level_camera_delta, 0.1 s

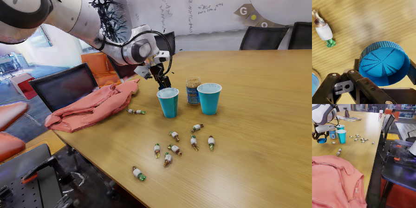R -9 364 776, 20 97 12, -46 -1 89, 71. Camera 415, -9 50 86, 99 17 0

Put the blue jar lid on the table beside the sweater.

R496503491498499501460
